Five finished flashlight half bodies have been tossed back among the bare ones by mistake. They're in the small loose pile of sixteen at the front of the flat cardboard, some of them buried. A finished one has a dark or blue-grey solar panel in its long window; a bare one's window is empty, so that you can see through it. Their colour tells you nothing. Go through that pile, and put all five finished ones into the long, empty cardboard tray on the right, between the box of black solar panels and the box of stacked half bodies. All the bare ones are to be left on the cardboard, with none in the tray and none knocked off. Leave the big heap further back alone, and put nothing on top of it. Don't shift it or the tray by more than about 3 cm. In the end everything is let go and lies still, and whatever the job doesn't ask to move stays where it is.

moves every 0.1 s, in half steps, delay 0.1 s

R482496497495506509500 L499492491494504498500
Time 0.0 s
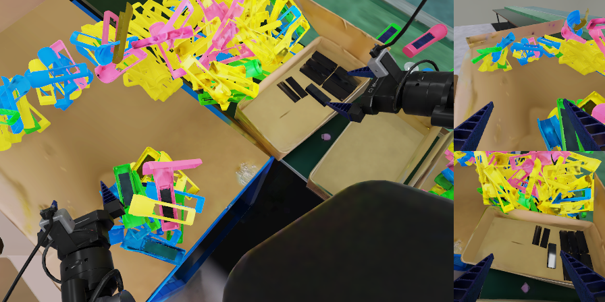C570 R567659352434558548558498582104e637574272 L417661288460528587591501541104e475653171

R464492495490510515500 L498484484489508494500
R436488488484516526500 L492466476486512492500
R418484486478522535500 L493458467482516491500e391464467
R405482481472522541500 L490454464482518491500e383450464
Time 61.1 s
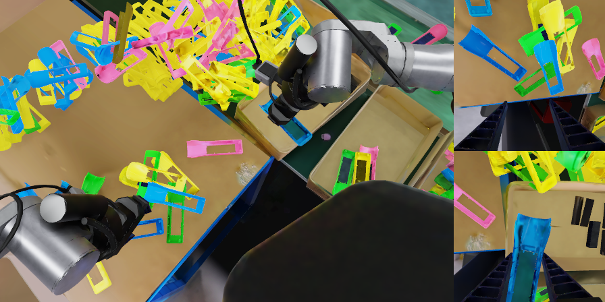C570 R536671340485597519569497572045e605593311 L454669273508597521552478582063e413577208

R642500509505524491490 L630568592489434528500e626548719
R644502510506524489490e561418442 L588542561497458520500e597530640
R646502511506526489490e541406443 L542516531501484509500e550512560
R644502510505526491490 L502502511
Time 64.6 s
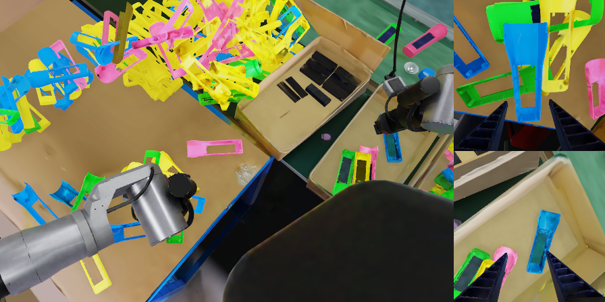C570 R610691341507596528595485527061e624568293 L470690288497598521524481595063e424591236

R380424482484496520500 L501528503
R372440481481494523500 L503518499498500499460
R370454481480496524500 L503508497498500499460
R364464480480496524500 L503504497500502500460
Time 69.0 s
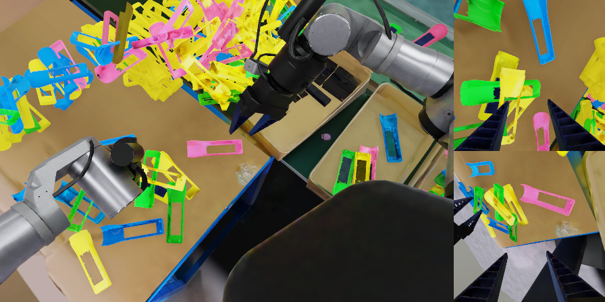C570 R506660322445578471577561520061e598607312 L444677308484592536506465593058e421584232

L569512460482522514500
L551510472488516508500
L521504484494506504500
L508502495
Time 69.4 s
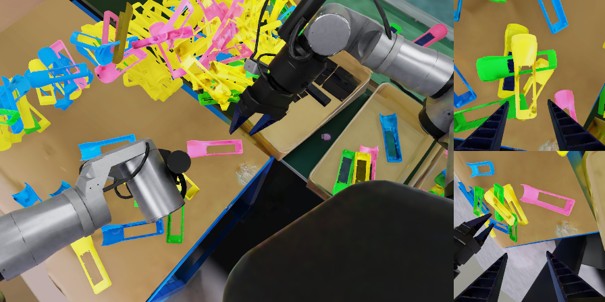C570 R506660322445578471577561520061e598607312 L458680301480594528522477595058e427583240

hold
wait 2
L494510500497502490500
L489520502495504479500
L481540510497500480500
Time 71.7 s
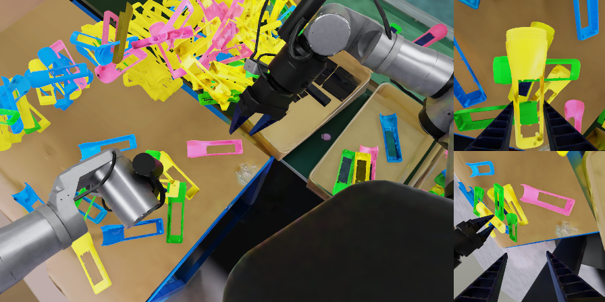C570 R506660322445578471577561520061e598607312 L451685293488597522501478597042e421586232

L472512378498450506490
L472514378500448504490
L473518385502452505490
L474522394502456507490
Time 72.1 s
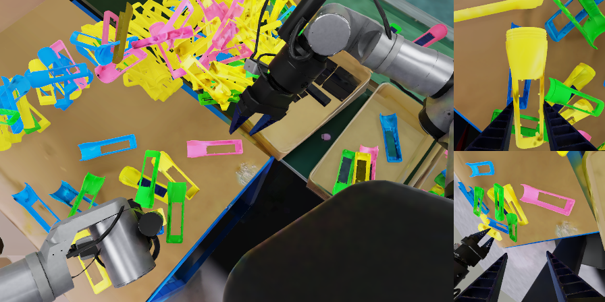C570 R506660322445578471577561520061e598607312 L444687269476596516463476590042e415586221

L479522404502462505490
L481520414502466505490
L489524440500476504490
L496528464499488502490
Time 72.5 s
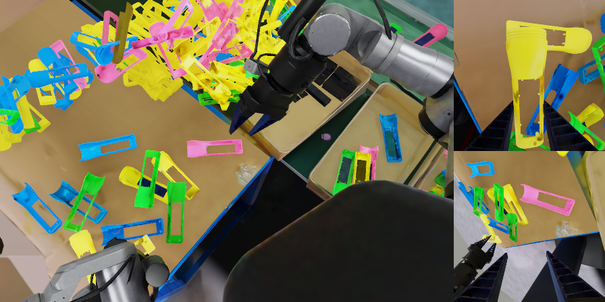C570 R506660322445578471577561520061e598607312 L438691251468594510441471575042e412590213

L499532485
L498536493
L498522499500500500518
L500506500500500500518
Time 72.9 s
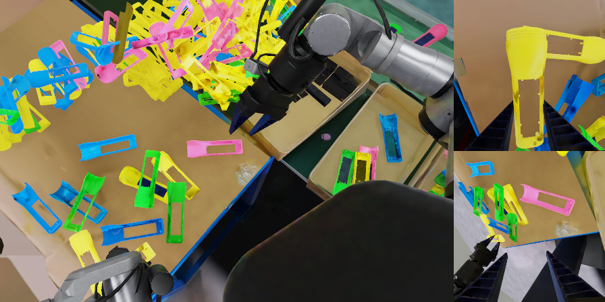C570 R506660322445578471577561520061e598607312 L438697248467594509438471573042e412594212

L501500503500500500515
hold
hold
hold
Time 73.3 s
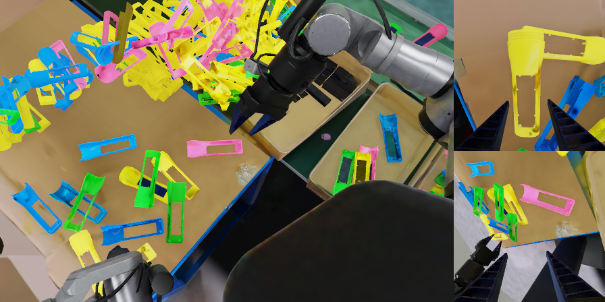C570 R506660322445578471577561520061e598607312 L438698248467594509438471573058e412594212

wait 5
L509474499
L518450498501498498500
L513442539504484484510
L506446575504470472510
L493460613506460466506
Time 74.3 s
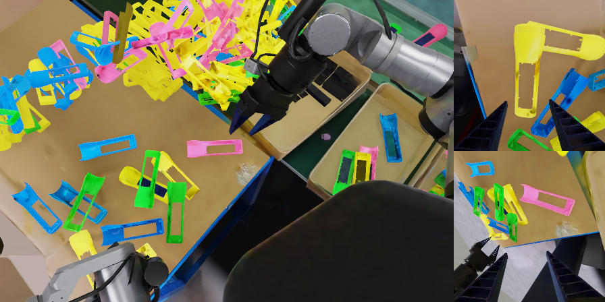C570 R506660322445578471577561520061e598607312 L442689251475597505430478568065e412589213

L490480621503454463500
L485490625499452463500
L485492623496452464500
L486494617493454467500
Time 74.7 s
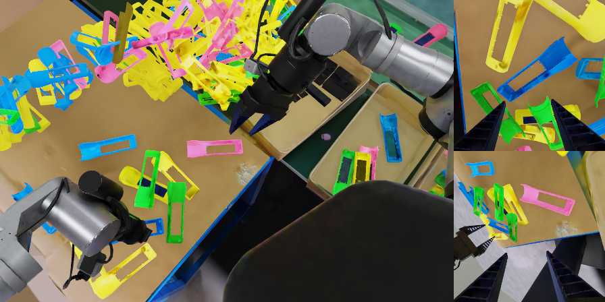C570 R506660322445578471577561520061e598607312 L442685275502600500409501541068e414588218

L485496606490456470500
L487500574490466477500
L489500551493478485500
L491502522496488494500e518504526
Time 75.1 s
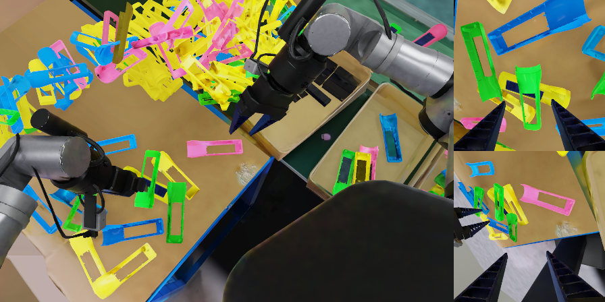C570 R506660322445578471577561520061e598607312 L441684294522597497404522516068e421594230

L493502506e505494508
L494502500
hold
hold
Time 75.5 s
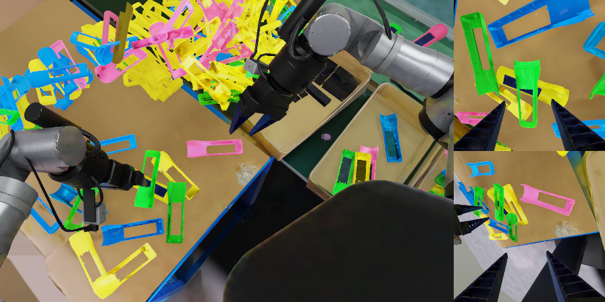C570 R506660322445578471577561520061e598607312 L440685295524597497404524512068e423595233

hold
L503520497
L510540497500502500500
L514552492
L511550494498502499500
L506540496
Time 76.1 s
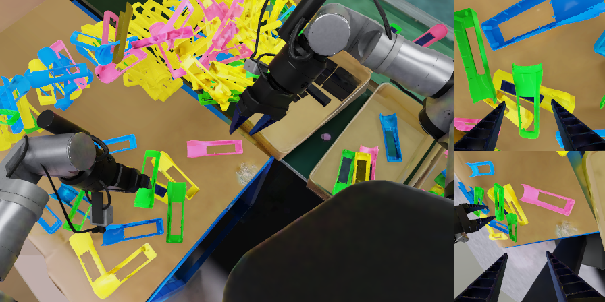C570 R506660322445578471577561520061e598607312 L442692295524597497404524513068e424598234

L505530498
L505526498
L506528496
L503518497500500500460
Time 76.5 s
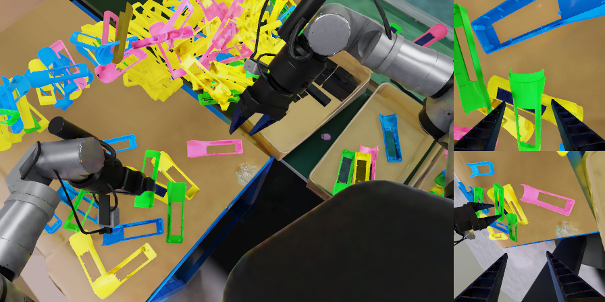C570 R506660322445578471577561520061e598607312 L443698295524597496404525513068e425601235

L499506497500500500460
L499502497500500500460
L501502498500500500460
L499502497500500500460
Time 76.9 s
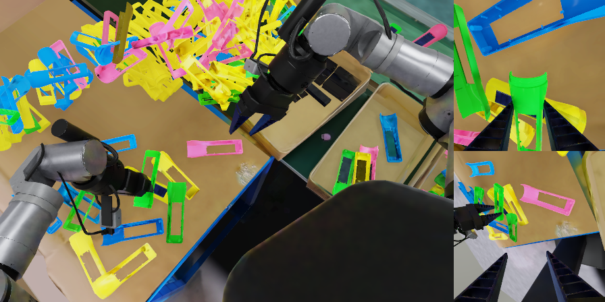C570 R506660322445578471577561520061e598607312 L444699295524597496404525513044e426602235

L499502497500500500460
L496480499
L494456498499500502490
L458446499497496514490
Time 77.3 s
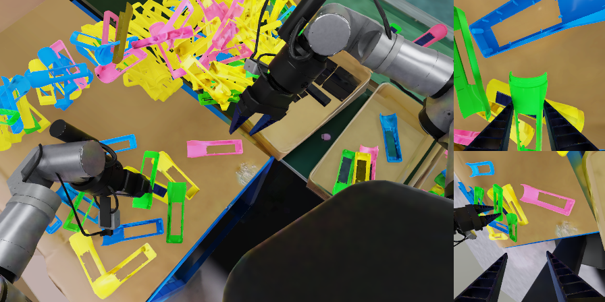C570 R506660322445578471577561520061e598607312 L443697294524597496404524513044e425601235

L426452498495494524490
L398464493494490532490
L388474491495488535490e499458504
L397486491497490531490e502470507
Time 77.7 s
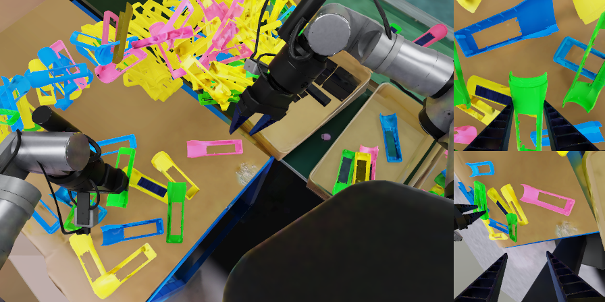C570 R506660322445578471577561520061e598607312 L427689293506600493400507507044e423593234

L406492494498492529490
L441510497497494518490
L470522501499496508490
L489530500
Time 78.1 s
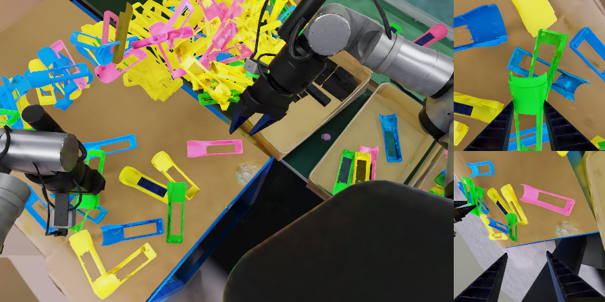C570 R506660322445578471577561520061e598607312 L411689292490599492400490501044e424591236

L494532498
L500520500500500500523
L500506500499500502523
L499500502499500502519
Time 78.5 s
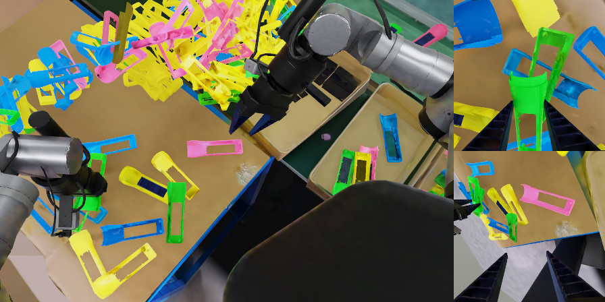C570 R506660322445578471577561520061e598607312 L409693291489599491401489500054e425594237

hold
hold
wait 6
R480510490509494499500 L502476501
R458520480520488499500 L506450502501502498500
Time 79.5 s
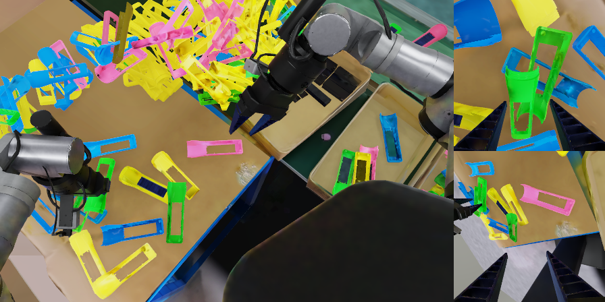C570 R505660322446579472577560521061e597607312 L410693292489599491401489501065e425593236

R427534461532476499500 L507442494507520494500
R409544452541470499500 L507446481508538490500
R394550440547464494500 L505456470509548488500
R388554440550462491500 L507462471513552488500
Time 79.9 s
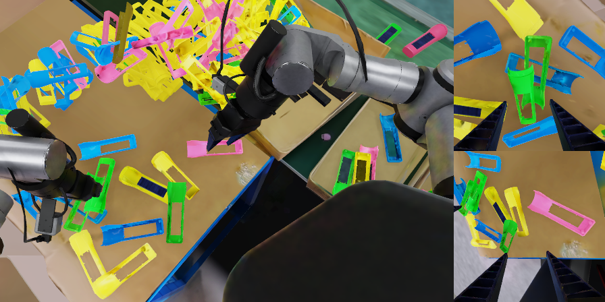C570 R490669315451586485573550548061e584611314 L410682289492600496402493520065e419586229

R385554437549458489500 L505464465513554488500
R388556440548460486500e345524473 L508468462512556490500
R398552448542464486500e351518458 L505466464515554493500
R407550452538466485500 L505466464517552494500
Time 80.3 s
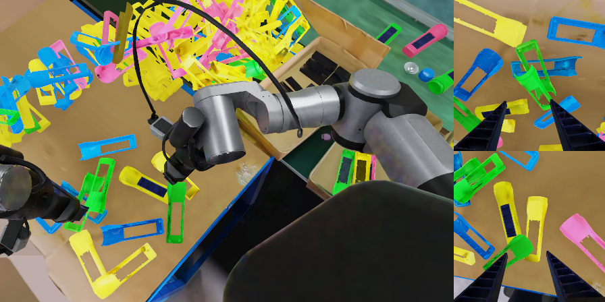C570 R465680303460591504556521580061e556615312 L410674282500600507418496557065e413580214

R432538472531476486500 L505466464517552494500
R455526478521484489500 L503468463519554496500
R481512499511494494500 L503466465520552499500
R496504500 L503466463520552499500
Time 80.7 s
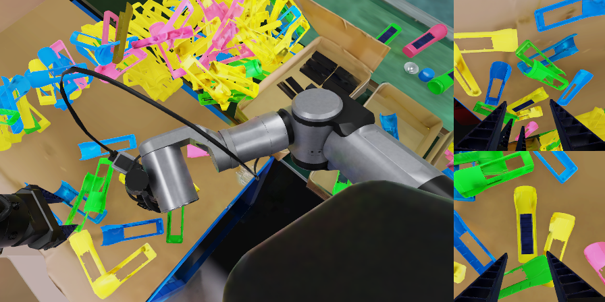C570 R452687296466593516544501590061e536615303 L410667275508598519448488585065e410577199

R502502507 L503466465523552500500
L501466464523550502500
L502466462524548505500
L501466464525548507500
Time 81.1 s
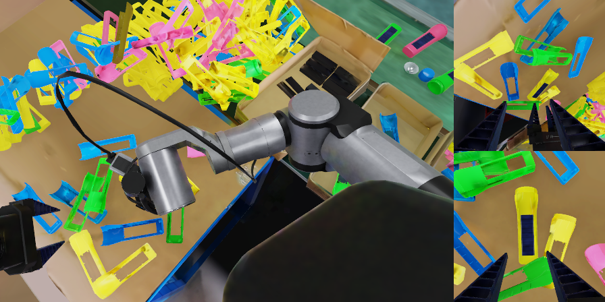C570 R452687296466593516543500590061e535615303 L411659268517594530485472595065e411573186

L500466461525548507500
Re500488506 L501466464527548508500
Re500486506 L499466463528546511500
L501466464527546513500
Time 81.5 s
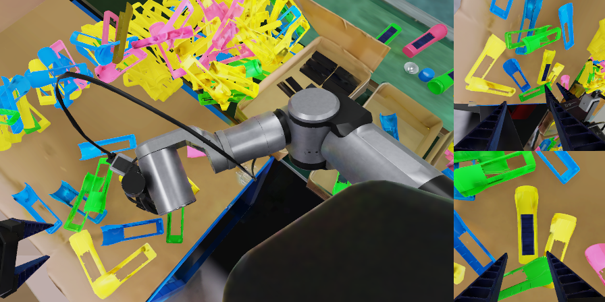C570 R452687296466593516543500590061e535614303 L411651260525588541523454585065e414569175

L499466463529544513500
L500466461531542514500
L500472461527538514500
L502474467525534514500
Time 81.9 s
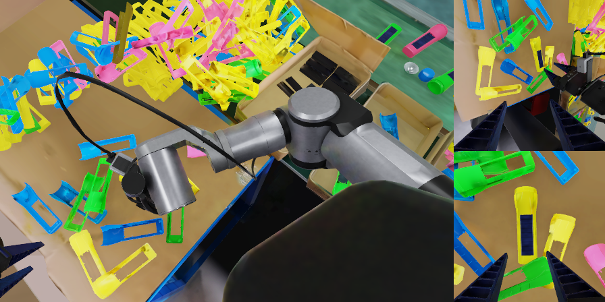C570 R452687296466593516543500590061e535613303 L412643253531580551555441559065e418565166

L501480475518524509500
L499488480512516507500
L499494491507508503500
Re500490504 L497498497
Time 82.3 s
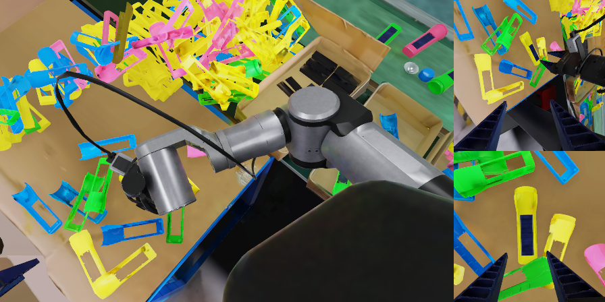C570 R452687296466593516543500590061e535613303 L412640249536576555567439541065e421563163

Re500490504
hold
hold
hold
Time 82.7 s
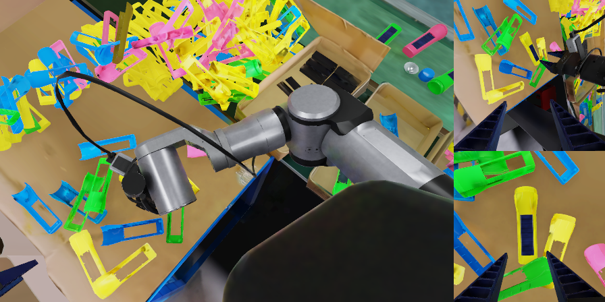C570 R452687296466593516543500590061e534613304 L412640248536575555567438541065e421563162

R500520500
R499540502
R495548502
R490544505
R490536505
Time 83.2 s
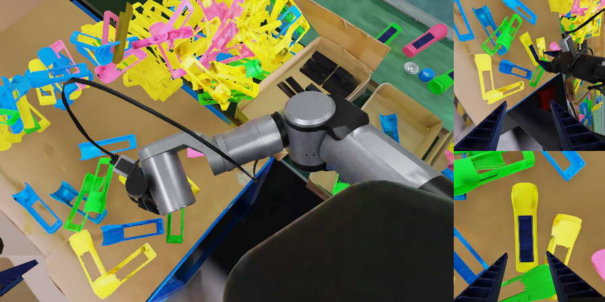C570 R451694297466593516544500590061e534615302 L412640248536575555567438541065e421563162

R492528503
R491524501
R490524503
R496514500500500500460
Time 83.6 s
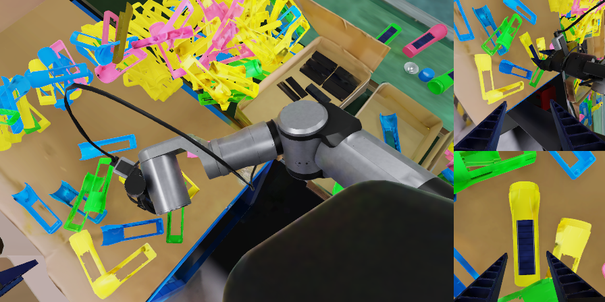C570 R449700298466593516544500590061e532617299 L412640248536575555567438541065e421563162

R500504500500500500460
R501500498499500502460
R501500498499500502460
R499500497500500500460
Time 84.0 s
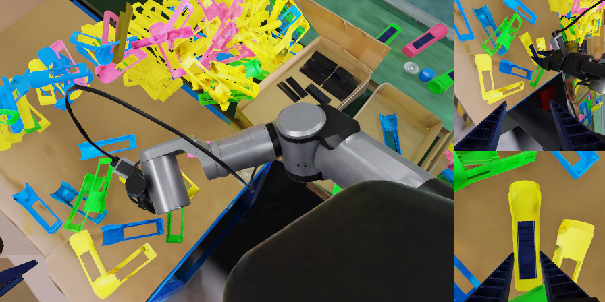C570 R449701298466593516544500590041e532618298 L412640248536575555567438541065e421563162

R499502497500500500460
R485492511
R472482524
R470460527
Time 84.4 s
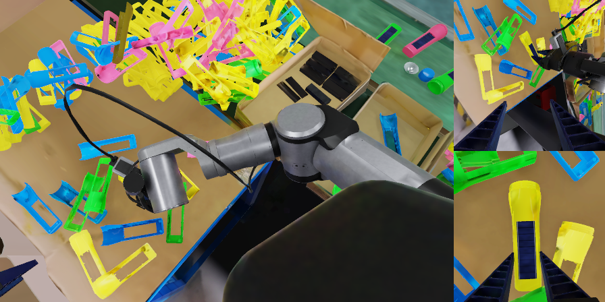C570 R447701300466593516543500590041e531617298 L412640248536575555567438541065e421563162

R475444520
R510432508499504497490
R545428500498506495490
R569438494498508495490
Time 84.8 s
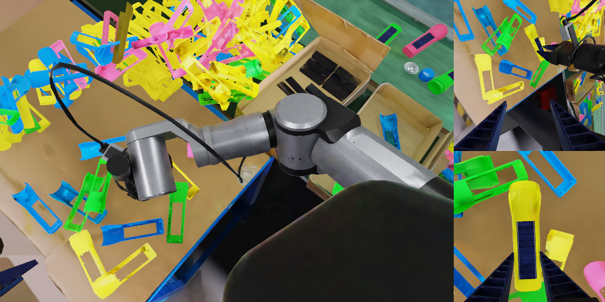C570 R448690303468593517546500589041e530611301 L412640248536575555567438541065e421563162

R582452488498510495490e553476546
R589460485497510492490e555480542
R592460488497510490490
R589460487497510492490
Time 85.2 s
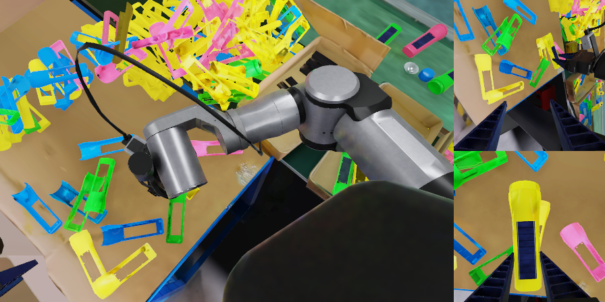C570 R465680302475595517554499584041e541607310 L412640248536575555567438541065e421563162

R588460489497510492490
R568468490498508495490
R550476493499506497490
R526488495
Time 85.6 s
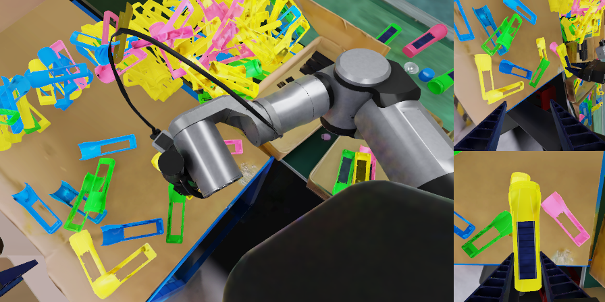C570 R482673300482597517560497580041e550604315 L412640248536575555567438541065e421563162

R506496500
hold
hold
R520496516500504500490
R541494533501508498490
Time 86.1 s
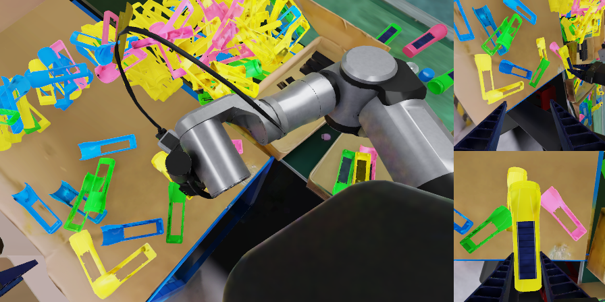C570 R485672300482597517560497580041e553603316 L412640248536575555567438541065e421563162

R571494555501514496490
R591492569501520496490
R606492581503522497490e606466515
R612492583503522497490e609462507
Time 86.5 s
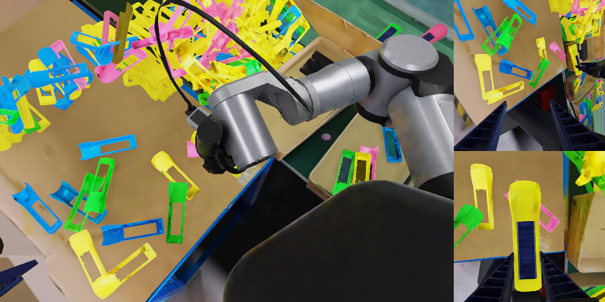C570 R498671311486597519568495573041e565601319 L412640248536575555567438541065e421563162

R617492581504522495490
R619492575504524495490
R629496549504524495490
R639500523503522497490
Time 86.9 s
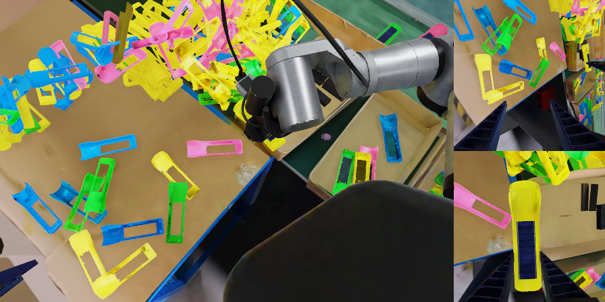C570 R526669329494597525581490558041e591592317 L412640248536575555567438541065e421563162

R641502507503522497490
R643502507506522496490
R643502507506522496490e590428427
R645502508505522498490
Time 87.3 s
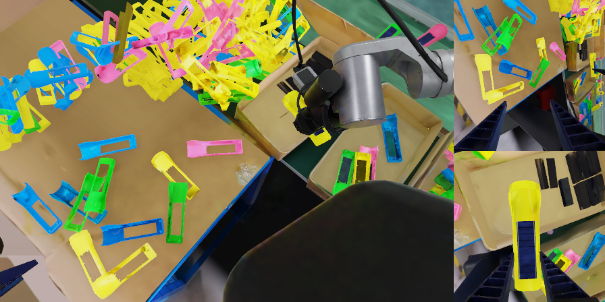C570 R556669332500596528589487543041e613579306 L412640248536575555567438541065e421563162

R645504508505522498490
R646504509506522496490
R648514505506522496490
R647520507506524496490
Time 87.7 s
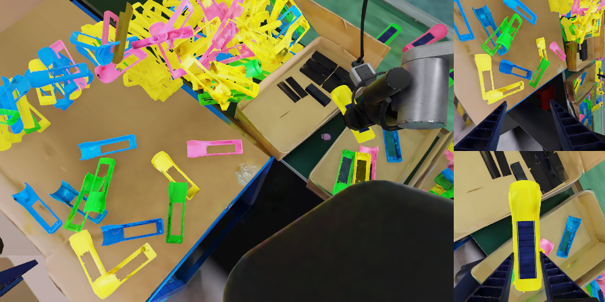C570 R585670335506594533595485528041e622561291 L412640248536575555567438541065e421563162

R639546506506524496490
R630570507506520496490e498510510
R597588498503514497490e505540527
R569594498501510498490
